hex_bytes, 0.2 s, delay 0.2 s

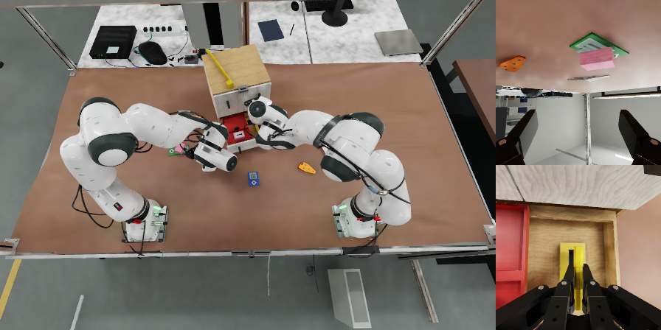R 46 1082 755, 6 89 45, 95 -19 26, 11. L -315 1071 611, -67 48 56, -65 -2 -76, 88. Camera 1192, -2 91 41, 100 2 0

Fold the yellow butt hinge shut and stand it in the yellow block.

7FD7FC803800800800FFF80080D8817838157A5000
